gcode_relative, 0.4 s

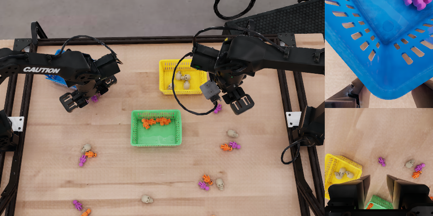R 110 -203 138, 7 -1 -100, -89 -45 -6, 29. L 150 208 14, 7 6 -100, 58 -82 0, 33. Camera -271 -28 1006, 36 0 -93, -2 -100 -1

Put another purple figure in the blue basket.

T1 G91 G1 X0.0 Y0.0 Z0.0 A0.0 B0.0 C0.0 S30.4
T2 G91 G1 X0.9 Y-4.3 Z0.7 A4.1 B-6.1 C-0.2 S31.8
